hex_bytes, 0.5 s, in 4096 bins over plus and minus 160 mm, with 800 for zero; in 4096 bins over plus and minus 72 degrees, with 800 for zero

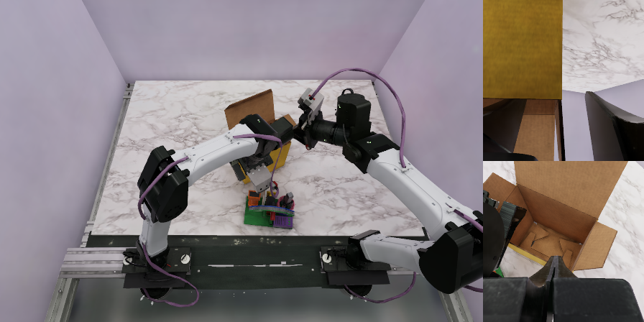R 148 610 431, -74 41 53, 58 0 81, 0. L -5 696 416, -20 93 30, -85 -1 -53, 68. Camera 848, 0 88 48, 100 0 0

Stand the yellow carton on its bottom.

800800800800800800FFF7F9805804800800800371
